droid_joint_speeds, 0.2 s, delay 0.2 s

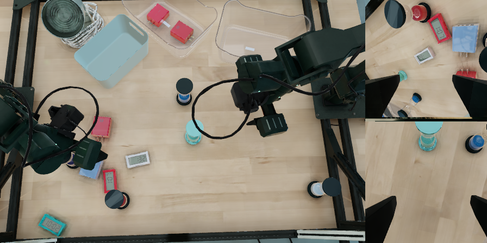R joints 15 78 65 -57 0 0, -69 -171 172, -7 33 -94, 97 23 1, 79. L joints -40 74 51 -40 -18 -104, -160 202 143, -5 -53 -85, 38 78 -51, 80. Camera -308 -4 909, 27 -2 -96, -4 -100 1

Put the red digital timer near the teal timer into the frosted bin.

[-0.02, -0.02, -0.01, 0.01, -0.02, -0.03, 0.01, 0.05, 0.37, 0.22, -0.07, 0.26, -0.37, 0.00]
